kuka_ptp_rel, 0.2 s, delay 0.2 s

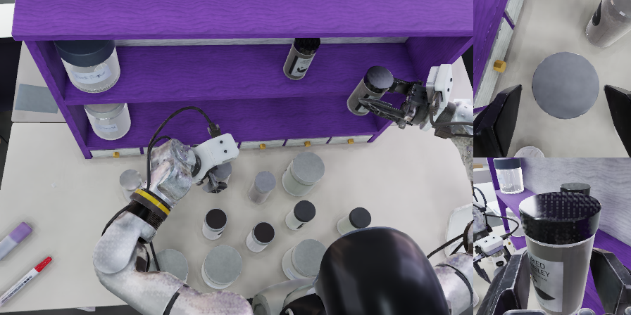R joints -54 -78 20 9 76 25 51, 351 -139 313, 50 85 -15, 86 -51 0, 43. L joints -56 59 -45 -2 -30 46 -55, 311 99 80, 16 -55 -82, -95 -30 1, 65. Camera 13 201 859, 38 -17 -91, -12 -98 13

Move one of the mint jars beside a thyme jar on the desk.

R: GRIP(0.0)
L: PTP_REL {A1 0.24, A2 -1.24, A3 -0.51, A4 0.72, A5 0.42, A6 -0.25, A7 0.81}
L: GRIP(65.5)
